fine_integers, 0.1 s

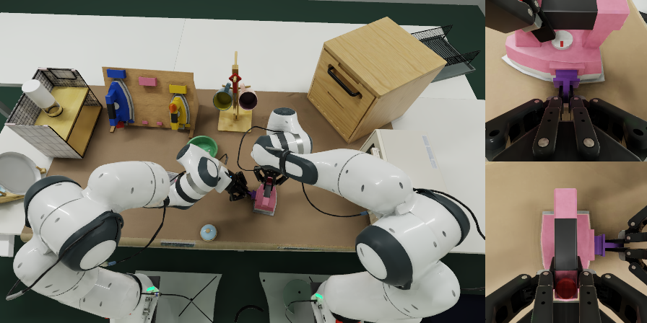R 389 -120 78, -34 6 -94, 18 98 0, 25. L 376 -43 28, -13 -66 -74, -99 17 1, 9. Camera -28 -24 1046, 48 1 -88, 3 -100 1
38937,-11990,7808,-2533,-27753,-433,2530,37561,-4293,2765,16129,-19075,6098,862

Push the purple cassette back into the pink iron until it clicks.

38836,-11756,7207,-2524,-27757,-436,5,37420,-5202,2760,16098,-19028,6158,0
